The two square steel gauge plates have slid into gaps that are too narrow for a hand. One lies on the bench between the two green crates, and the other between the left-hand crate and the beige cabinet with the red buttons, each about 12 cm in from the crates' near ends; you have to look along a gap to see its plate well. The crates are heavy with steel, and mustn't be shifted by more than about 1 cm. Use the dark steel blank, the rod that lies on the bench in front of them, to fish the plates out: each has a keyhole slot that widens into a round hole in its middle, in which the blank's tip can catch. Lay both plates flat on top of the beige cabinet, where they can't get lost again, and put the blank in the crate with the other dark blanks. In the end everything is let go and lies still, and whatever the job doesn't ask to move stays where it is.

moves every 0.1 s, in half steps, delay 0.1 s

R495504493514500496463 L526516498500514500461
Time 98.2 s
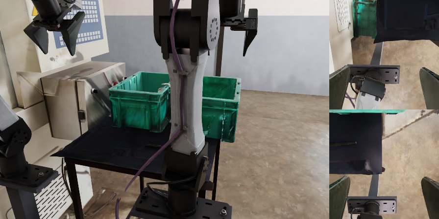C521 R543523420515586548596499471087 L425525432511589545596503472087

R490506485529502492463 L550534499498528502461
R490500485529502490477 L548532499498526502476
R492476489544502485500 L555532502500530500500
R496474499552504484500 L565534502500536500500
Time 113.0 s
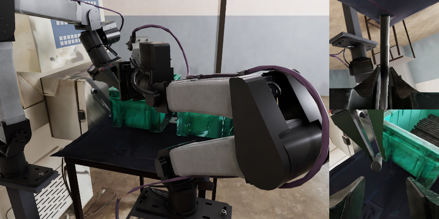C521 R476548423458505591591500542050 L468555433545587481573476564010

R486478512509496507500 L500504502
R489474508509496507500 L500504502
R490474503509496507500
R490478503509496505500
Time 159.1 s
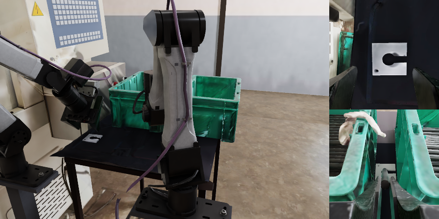C521 R506570460527502596596499473009 L433591446515575565597501477070

R503512508
R501512506
R501508508
R501506508
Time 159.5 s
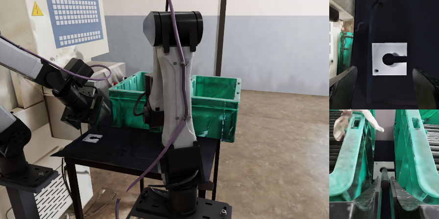C521 R507573461528503596596499472009 L433591446515575565597501477070

R501508508
R499508506
R499506506
R499506504
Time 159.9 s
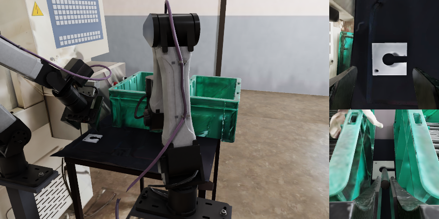C521 R507575462528503596596499472009 L433591446515575565597501477070

R499508506
R499508504
R499510504
R498508502
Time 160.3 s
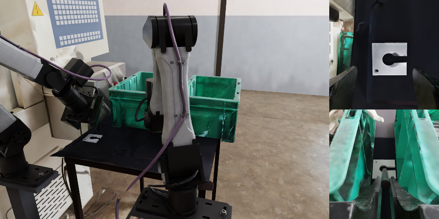C521 R507577463528503596596499472009 L433591446515575565597501477070

R498510502
R498512500
R500516500
R500516498
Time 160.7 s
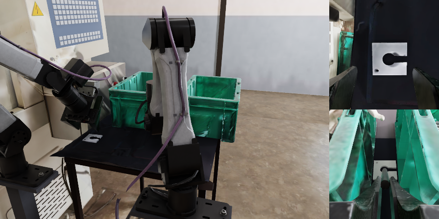C521 R507578463528502596596500472009 L433591446515575565597501477070

R500518498
R500520498
R500522498
R499520496494500499491
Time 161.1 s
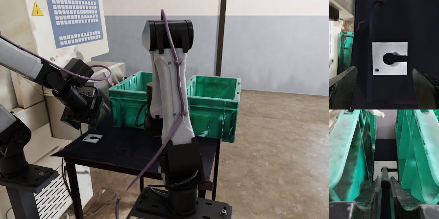C521 R507579464528500596596501472009 L433591445515575564597501477070

R500500500500500500491
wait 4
L502506498
L503510495
L503512493
